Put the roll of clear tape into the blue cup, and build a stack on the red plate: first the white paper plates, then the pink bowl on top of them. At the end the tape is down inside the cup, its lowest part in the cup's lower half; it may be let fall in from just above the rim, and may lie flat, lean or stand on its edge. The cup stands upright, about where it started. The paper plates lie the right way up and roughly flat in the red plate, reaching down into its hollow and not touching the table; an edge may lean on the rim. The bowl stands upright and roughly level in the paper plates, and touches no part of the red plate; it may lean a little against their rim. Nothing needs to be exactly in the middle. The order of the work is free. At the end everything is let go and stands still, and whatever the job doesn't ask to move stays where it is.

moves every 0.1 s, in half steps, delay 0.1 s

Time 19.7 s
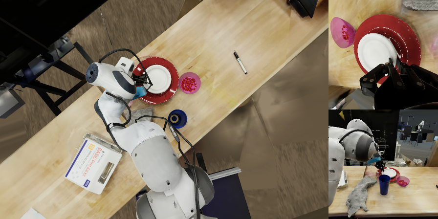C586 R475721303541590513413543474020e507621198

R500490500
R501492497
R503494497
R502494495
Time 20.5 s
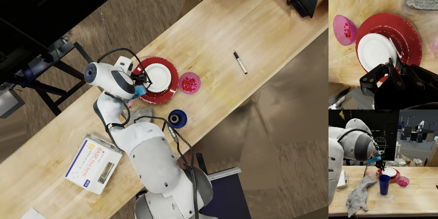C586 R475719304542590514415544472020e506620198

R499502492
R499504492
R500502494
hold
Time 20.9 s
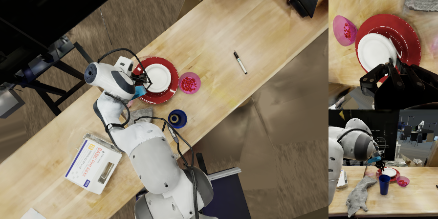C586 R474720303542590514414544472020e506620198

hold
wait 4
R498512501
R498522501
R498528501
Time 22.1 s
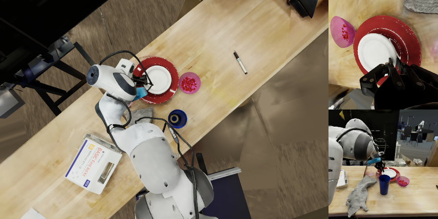C586 R475722302541590513415543471020e506620197

R493516509502502499514
R493514509502502499514
R493514509502502499507
R486494507
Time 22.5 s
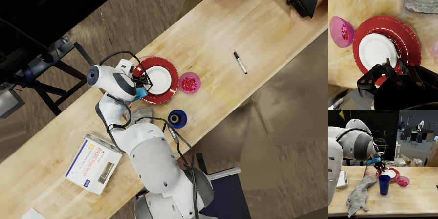C586 R475723301541590513415543471033e506620197

R476476504
R479446501501504504500
R486422496500504506500
R526406491495508510500
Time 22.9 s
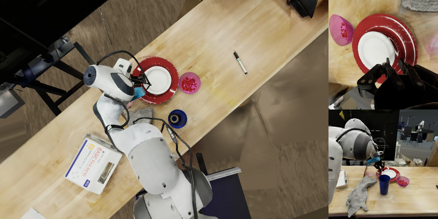C586 R472719303539591515414542472033e507619196

R563400487492508513500
R614412486488508521500
R652430485486508528500
R676452483485508535500
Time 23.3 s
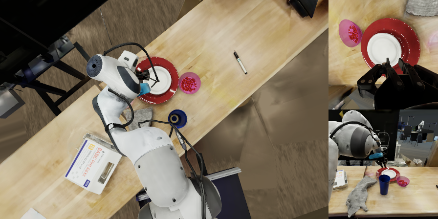C586 R483706304531594510409533476033e513613192

R681468486487508541500
R679482486489506542504
R674492488492506543500
R666500491491506541500
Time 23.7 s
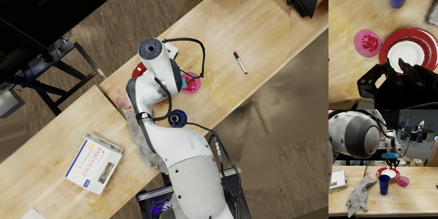C586 R512702304511599502403511481037e526608188

R661504495493506541500
R646510500494504536500
R632516503495502534500
R601528505495500527500
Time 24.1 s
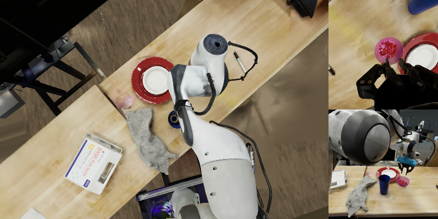C586 R539703303493600500401493486037e536608187

R579534508495498523500
R548536509495498517500
R527532510495496515500
R506520511495496510500
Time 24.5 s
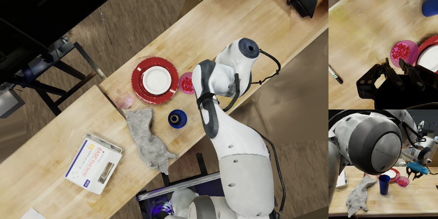C586 R551709303485599499402485489037e541610189

R497508510496494508500
R492500507498494505500
R491496505498494505500
R491496503498494505500
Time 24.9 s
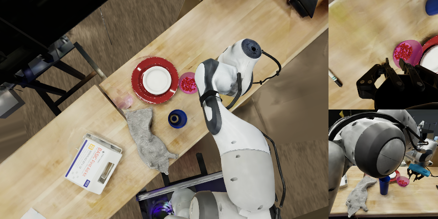C586 R551710304484599499402484488037e542612191

R491496503498494505500
R492498503498496505500
R494500502
hold
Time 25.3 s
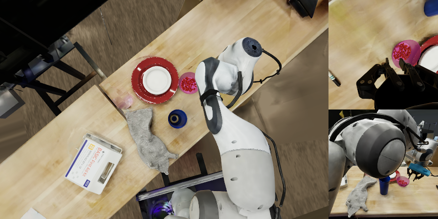C586 R550710304482598498403482486037e543612191

hold
hold
hold
hold
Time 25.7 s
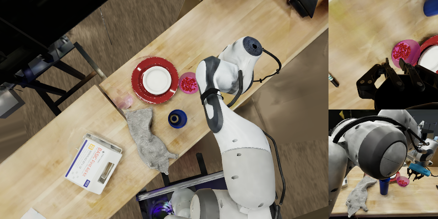C586 R550710304481598498403481486037e543613192

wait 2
R492522496
R487546494
R485562495
R486572496
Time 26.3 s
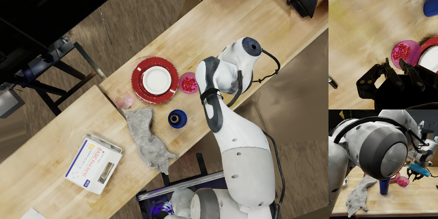C586 R549713303481598496403480486037e543613193

R488562502
R491550503
R493532505505500496500
R497520503505500496500
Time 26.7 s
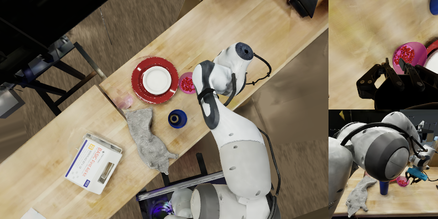C586 R548721303480598495403479486037e544615194

R499512504505500496500
R501508504505502496500
R501508504505502496500
R501508504505502496500
R501508504505502496500
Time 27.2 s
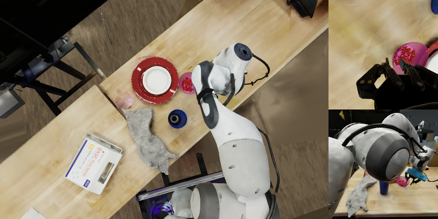C586 R548722303480598496403480486037e544616195

R501506502
R499504498
hold
R502496495
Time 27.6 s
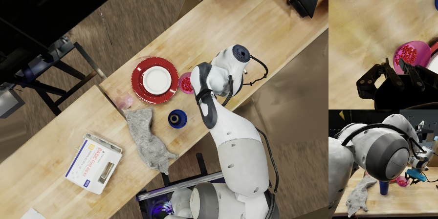C586 R547723304481598497403481486037e543615195

R502494495
R502492495
R501494496
R499496496
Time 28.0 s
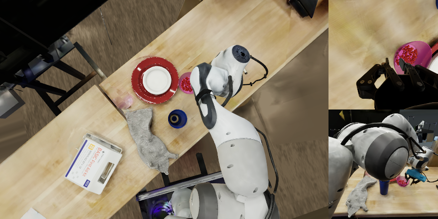C586 R548723304481598498403481486037e543615194

hold
hold
hold
hold
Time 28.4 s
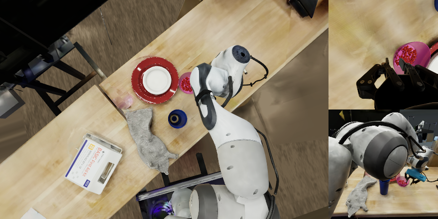C586 R548722303482598498403481487037e543615194

hold
hold
R501500502500500500463
R501500502500500500463
R501500502500498500465
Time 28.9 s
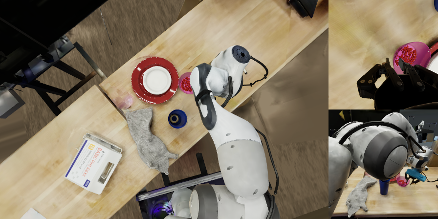C586 R547722303482598498403481487025e543615194

R501500502500498500475
R501500502500498500485
R501500502500498500495
R501480502
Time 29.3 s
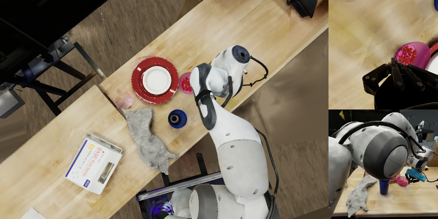C586 R547722303482598498403481487004e543614194

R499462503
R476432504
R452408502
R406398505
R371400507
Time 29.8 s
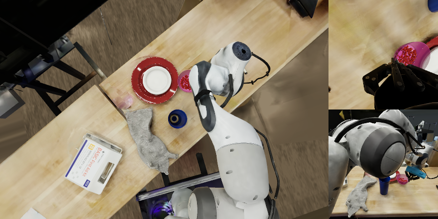C586 R543713305482598499403482486004e540612192

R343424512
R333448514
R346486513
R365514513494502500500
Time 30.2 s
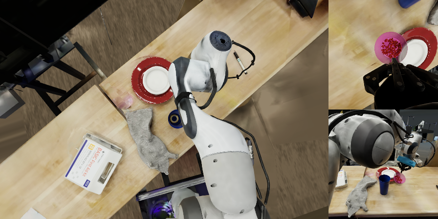C586 R518703307482598500403482485000e533610191

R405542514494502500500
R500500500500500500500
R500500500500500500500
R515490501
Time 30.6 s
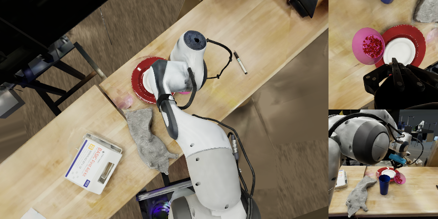C586 R508705306482598498403481486000e529611192

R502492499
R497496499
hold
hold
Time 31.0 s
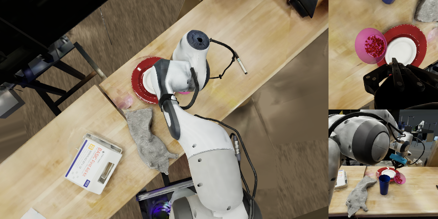C586 R508704307482598498403481486000e530610191

hold
R510488486506500504519
R525480474510500509519
R541474458519502517535
R552470442523504524526
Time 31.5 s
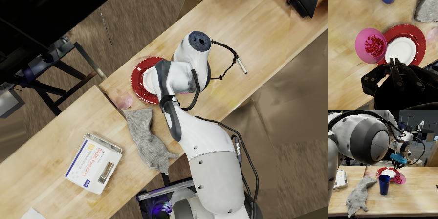C586 R510702306478598501403479486021e531608188

R549478439522504520516
R542486437516502516507
R521494452511500507500
R505498471508500504500
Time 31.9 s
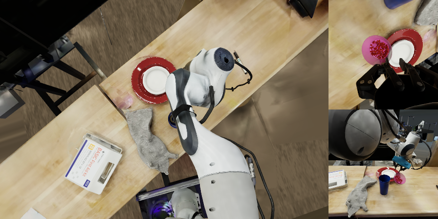C586 R517699299470595510405471486038e533602179

R495500485
R492500494
R495500498
hold
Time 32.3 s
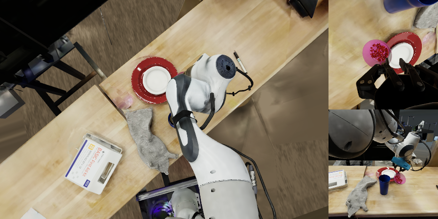C586 R517700297470595511405472486038e532600176

hold
hold
hold
hold
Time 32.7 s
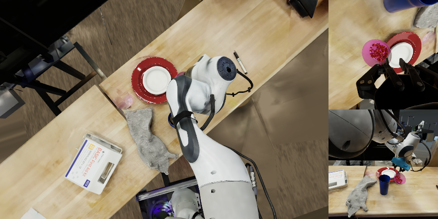C586 R517699297469594512405471485038e532600176

hold
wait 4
R493526505
R484552510
R481566511
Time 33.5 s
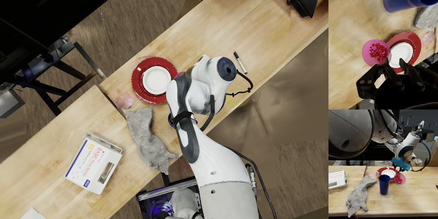C586 R517701297469594512405471485038e532600176

R476572515
R478562516
R483550517
R488534515
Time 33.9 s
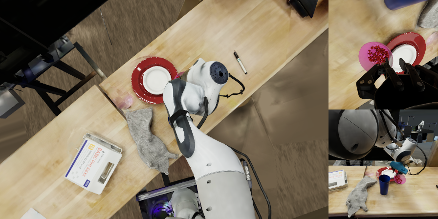C586 R514710297469594512405471485038e532602179

R492522513
R494514513
R493510511
R493508511
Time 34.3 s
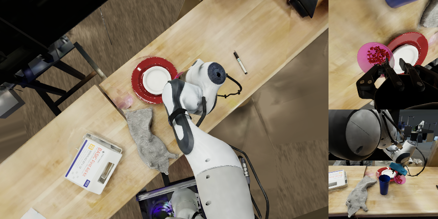C586 R514711297469594512405471485038e532603180

R493508511
R493508511
R493508511
R497508510
R500504511
R503500508
